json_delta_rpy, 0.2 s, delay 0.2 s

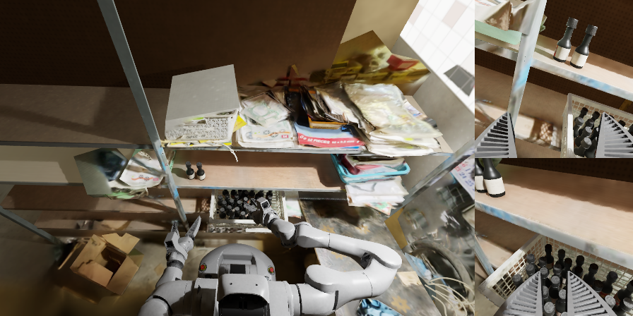R 477 -49 -14, 70 41 -59, 51 -86 1, 33. L 356 261 5, 93 0 -37, 12 -95 30, 118. Camera -80 31 1075, 62 -1 -79, 2 -100 3

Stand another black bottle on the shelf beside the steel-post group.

{"right": {"position": {"x": -1.9, "y": -13.6, "z": -26.5}, "rotation": {"roll": 0.1, "pitch": -0.2, "yaw": -5.0}, "grip": 0.28}}
